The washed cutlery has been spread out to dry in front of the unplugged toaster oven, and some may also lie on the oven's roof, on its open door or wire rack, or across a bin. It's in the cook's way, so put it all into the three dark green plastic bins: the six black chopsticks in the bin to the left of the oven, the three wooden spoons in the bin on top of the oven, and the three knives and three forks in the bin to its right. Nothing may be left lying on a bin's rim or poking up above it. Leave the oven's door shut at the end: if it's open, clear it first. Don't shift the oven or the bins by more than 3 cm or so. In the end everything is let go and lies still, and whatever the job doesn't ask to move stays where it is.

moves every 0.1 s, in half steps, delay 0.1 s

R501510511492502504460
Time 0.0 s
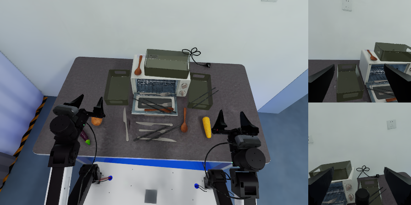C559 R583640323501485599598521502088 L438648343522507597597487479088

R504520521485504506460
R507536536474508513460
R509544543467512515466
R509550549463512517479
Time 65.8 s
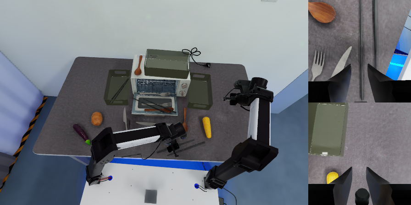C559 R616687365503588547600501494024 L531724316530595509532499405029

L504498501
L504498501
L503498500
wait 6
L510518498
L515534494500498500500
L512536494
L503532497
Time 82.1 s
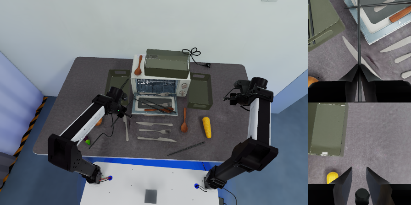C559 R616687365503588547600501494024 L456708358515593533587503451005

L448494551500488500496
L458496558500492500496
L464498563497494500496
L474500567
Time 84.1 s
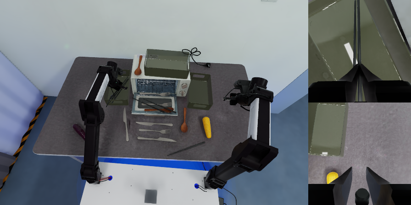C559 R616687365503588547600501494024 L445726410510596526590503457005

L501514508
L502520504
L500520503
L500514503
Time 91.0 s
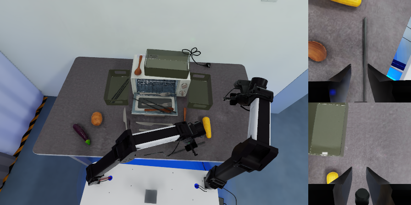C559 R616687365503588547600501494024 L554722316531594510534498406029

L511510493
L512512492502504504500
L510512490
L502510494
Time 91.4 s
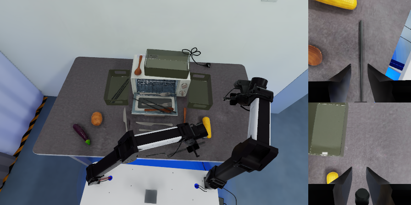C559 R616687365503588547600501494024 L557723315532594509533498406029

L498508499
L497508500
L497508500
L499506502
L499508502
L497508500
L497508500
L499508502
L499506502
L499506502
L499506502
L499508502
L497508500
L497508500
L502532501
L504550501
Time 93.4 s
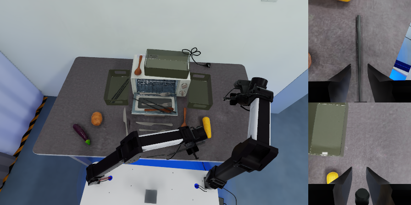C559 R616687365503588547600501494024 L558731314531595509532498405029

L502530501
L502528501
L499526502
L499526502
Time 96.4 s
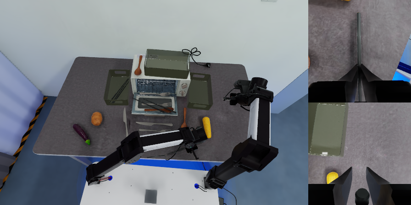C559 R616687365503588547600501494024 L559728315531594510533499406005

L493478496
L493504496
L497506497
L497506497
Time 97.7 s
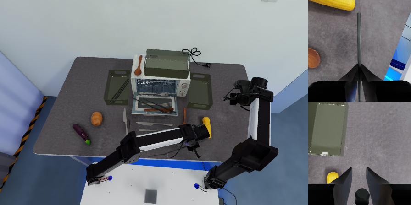C559 R616687365503588547600501494024 L558724315531595510533499406005

L498506499
L488496506500498500496
L477484512502496501496
L461472522503492500496
L447468534503490500496
L436474541503488500496
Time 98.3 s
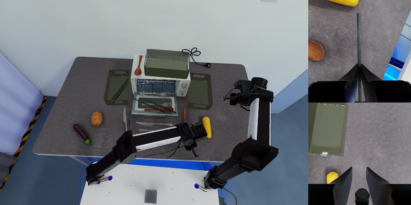C559 R616687365503588547600501494024 L553721316530595510535499406005

L434480539506488499496
L435482535506486499496
L437482536507486498496
L435484535507486498496
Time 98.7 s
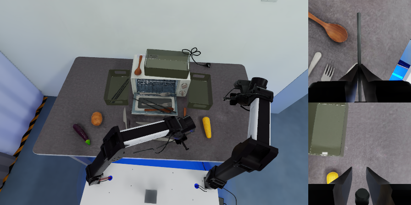C559 R616687365503588547600501494024 L539717323529595514543500410005

L434486537506486499496
L433486538506486499496
L432488540507486501496
L433488538508486499496
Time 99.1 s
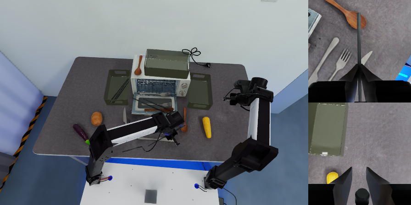C559 R616687365503588547600501494024 L527714328529594518551501414005

L433488538507488501496
L433488538507488501496
L431490537507488501496
L431490537507486501496
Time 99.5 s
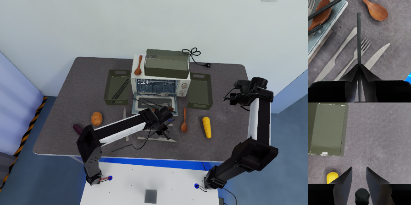C559 R616687365503588547600501494024 L512712335527593524559504420005

L431488537507486501496
L431488537507488501496
L430490536507488501496
L430490536507488501496
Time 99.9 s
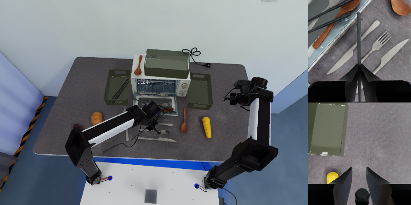C559 R616687365503588547600501494024 L500710341525593528566505425005

L432488535507486501496
L431488537506488499496
L431490537506488499496
L433490538506488499496
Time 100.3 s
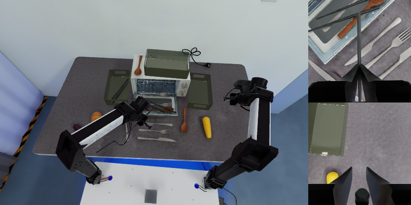C559 R616687365503588547600501494024 L485709348522591534574507433005

L436490538506488499496
L437488539506490499496
L437490539504490501496
L437490539504488501496
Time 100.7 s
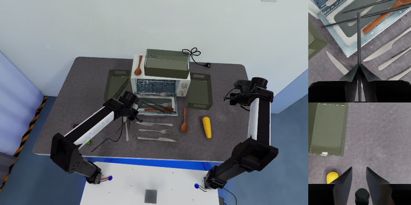C559 R616687365503588547600501494024 L472707355519591538580508440005

L437488539506488499496
L439484543506488499496
L441484547507488501496
L446486554506490499496
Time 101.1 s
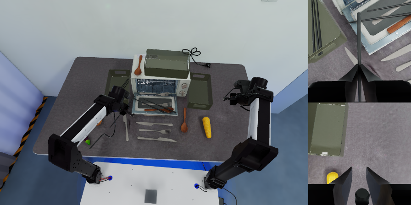C559 R616687365503588547600501494024 L460705363515589542585510449005

L449490556504492501496
L457490563503494500496
L464492566503494500496
L472494570
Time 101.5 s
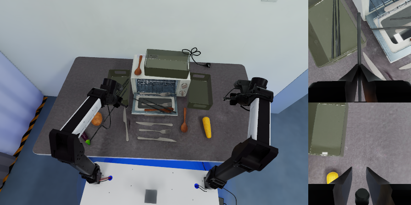C559 R616687365503588547600501494024 L452704373513589545588510454005

L476494571
L480494572499500502496
L484496570
L487498570496500499496
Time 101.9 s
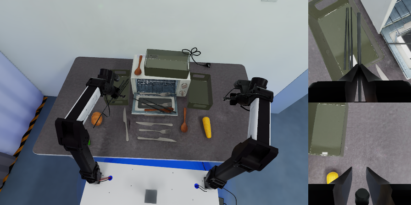C559 R616687365503588547600501494024 L447702387512588546589510456005

L490500569
L491506571
L494510570496502499496
L498520568493500499496
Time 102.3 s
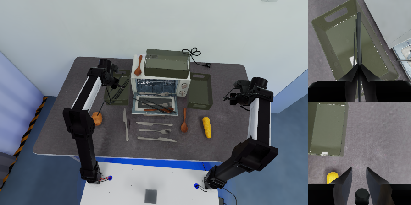C559 R616687365503588547600501494024 L445701402513588545590509457005

L498528566493500499496
L500548554491500498496
L501562542490500497496
L504574527488500498496
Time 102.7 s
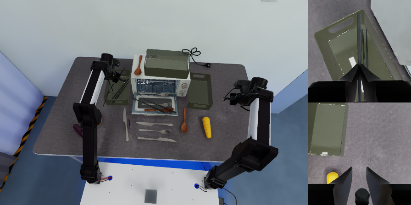C559 R616687365503588547600501494024 L445708416514589543590507457005

L504580514488498498496
L504576508490500500496
L504566508493500499496
L503556505494500501496
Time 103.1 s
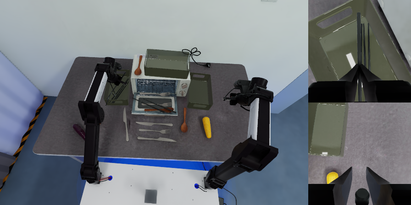C559 R616687365503588547600501494024 L445721417514592537590504457005

L502536504
L499530504496500502496
L500530503
L498534499493502502496
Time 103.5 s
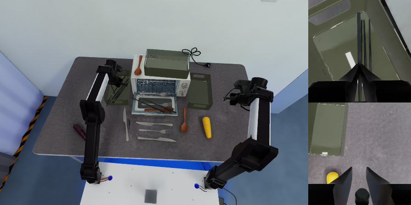C559 R616687365503588547600501494024 L445726418514593535590503457005

L497530500494502501496
L497528500
L500524500496502502496
L502524501
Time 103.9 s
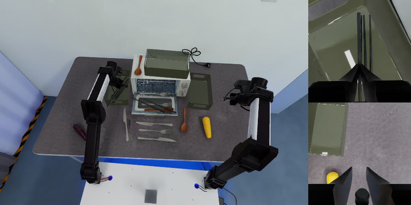C559 R616687365503588547600501494024 L445730418513593533590502457005

L500526500496502502496
L498520499
L498516499
L498510499
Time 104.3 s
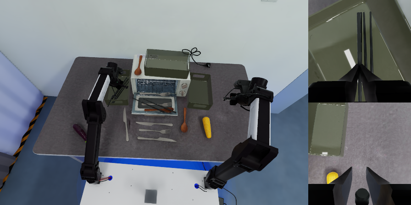C559 R616687365503588547600501494024 L445732418513594532590502456005

L498510499
L500508500
L499506502
L497506500
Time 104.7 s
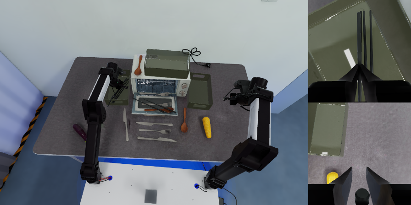C559 R616687365503588547600501494024 L445733418513594532590502456005

L498506499
L500506500
L500504500
hold
L497506500
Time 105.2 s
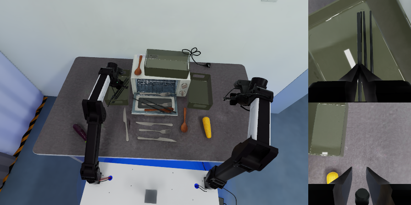C559 R616687365503588547600501494024 L445733418513594532590502456005

L498506499
L498506499
L498508499
L498506499
L498506499
L498506499499502502526
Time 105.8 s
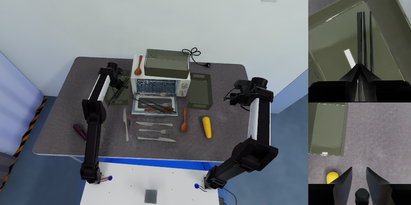C559 R616687365503588547600501494024 L445732418513594532590502456005

L498506499499502502526
L498506499497500500518
L498506499
L500510497
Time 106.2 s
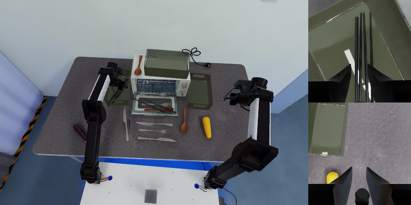C559 R616687365503588547600501494024 L445732418513594533590502456029

L500514497
L500512497
L503496490499508502500
L507480482500514503500
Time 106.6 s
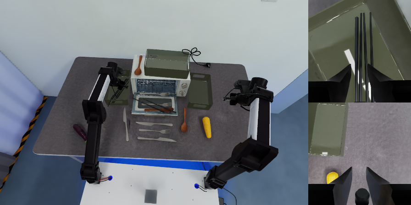C559 R616687365503588547600501494024 L445732418513594531590502455029

L515458469507526504500
L523440456513538503500
L531438453516544503500
L535444454516546503500
